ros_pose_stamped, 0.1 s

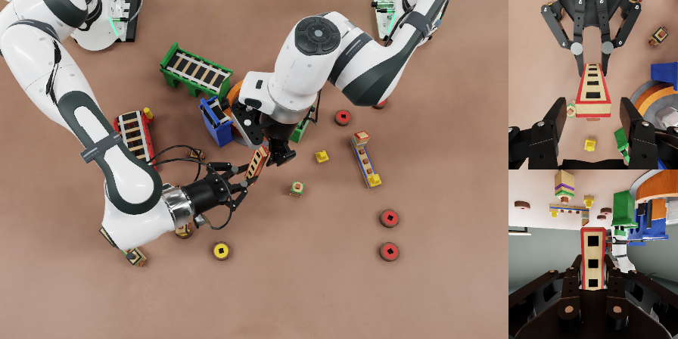R 562 -3 178, -50 82 -27, -86 -52 -1, 31. L 539 34 269, 13 -21 -97, -87 -49 -1, 58. Camera 859 22 1059, -33 -1 -94, 0 100 -1
right_pose: {position: {x: 0.5621, y: -0.0032, z: 0.1776}, orientation: {x: -0.695, y: 0.391, z: 0.525, w: 0.298}}
right_gripper: {position: 0.0313}
left_pose: {position: {x: 0.5395, y: 0.0338, z: 0.2695}, orientation: {x: 0.857, y: -0.499, z: 0.110, w: 0.061}}
left_gripper: {position: 0.0576}

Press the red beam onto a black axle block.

right_pose: {position: {x: 0.5621, y: -0.0034, z: 0.1782}, orientation: {x: -0.694, y: 0.391, z: 0.526, w: 0.299}}
right_gripper: {position: 0.0000}
left_pose: {position: {x: 0.5437, y: 0.0260, z: 0.2637}, orientation: {x: 0.859, y: -0.496, z: 0.110, w: 0.062}}
left_gripper: {position: 0.0531}
